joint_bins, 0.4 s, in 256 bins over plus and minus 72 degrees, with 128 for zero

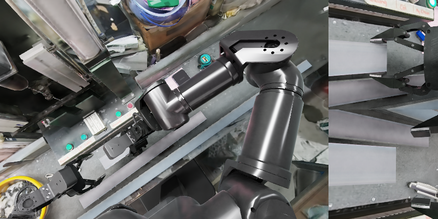R joints 90 -126 -69 -140 -70 37 5, 257 -12 111, -2 62 -79, 100 3 0, 49. L joints -14 61 -22 -157 33 70 -48, 256 96 155, 2 -62 -79, -100 -2 -1, 78. Camera 192 -151 758, 17 -11 -98, -56 -83 0

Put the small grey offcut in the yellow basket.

128 128 128 128 128 128 128 77 125 122 109 132 118 127 134 185
